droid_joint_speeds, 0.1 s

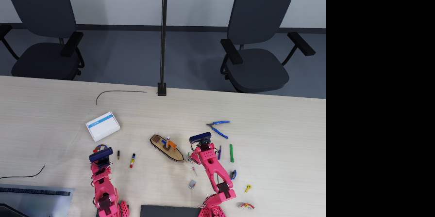R joints -21 -4 9 78 127, 188 -119 79, 11 3 -99, 81 -58 7, 11. L joints -28 -35 73 2 60, 189 296 56, 66 37 -66, 9 -90 -42, 27. Camera -105 24 878, 57 0 -82, 4 -100 3

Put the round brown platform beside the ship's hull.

[0.22, -1.65, 1.36, -0.35, 0.01, 0.92, -0.15, 0.31, 0.03, -0.39, -0.20, 0.77]
